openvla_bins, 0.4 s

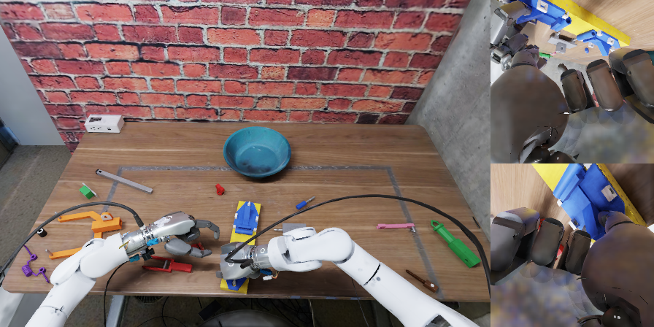R -26 310 863, 0 44 90, 98 19 -9, 15, tips -16 -144 244, -15 -167 245, -3 -137 150, 18 -140 143, 34 -151 127. L -93 224 835, 76 55 34, 37 -80 47, 35, tips -47 144 238, -46 186 238, -19 146 142, 0 150 131, 19 159 122. Camera 890, 0 -66 -75

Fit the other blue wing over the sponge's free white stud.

128 127 129 129 127 129 0 128 128 128 128 128 128 128 128 128 128 128 128 128 128 128 128 128 128 128 128 128 100 128 128 128 128 128 128 128 128 128 128 128 128 128 128 128
